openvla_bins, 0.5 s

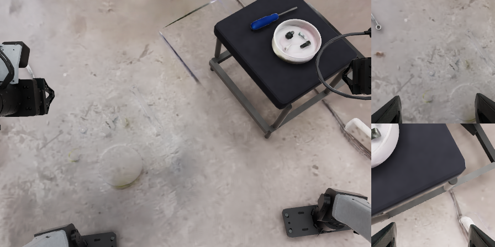R 364 -103 690, -10 -16 98, 99 -10 8, 64. L -308 -59 677, 9 -17 98, 100 -1 -9, 65. Camera 883, -1 -36 -93

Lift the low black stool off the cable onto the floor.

136 135 143 155 118 124 167 164 110 155 152 158 154 166
